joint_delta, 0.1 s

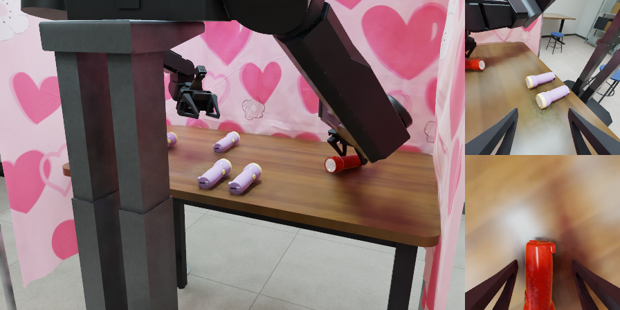R joints -42 22 46 -69 -41 -60 72, 546 -267 33, 28 -18 -94, -51 -86 1, 71. L joints 78 -31 -110 63 9 -69 65, 402 122 148, -52 -79 -33, -85 52 11, 65. Camera -569 -399 377, 87 40 -30, 42 -91 0

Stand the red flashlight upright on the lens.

R501484487529487513481501 L500500500500500500500501
